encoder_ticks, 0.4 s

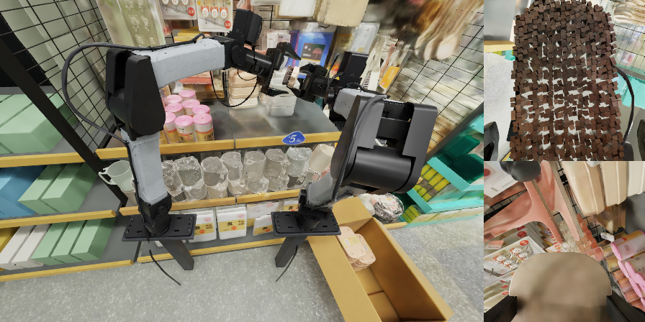R joints -18 68 50 8 -55 106, 367 -208 231, 80 59 -10, -31 28 -91, 52. L joints -41 103 100 -22 36 -90, 327 -181 256, 18 -93 -33, 32 -27 91, 96. Camera -246 -2 469, 69 -4 -72, -4 -100 2
1839,2818,2617,2142,1427,3259,52,1587,3215,3188,1798,2458,1020,96

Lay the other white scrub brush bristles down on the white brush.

1808,2823,2617,2135,1387,3243,12,1597,3199,3176,1790,2467,1025,96
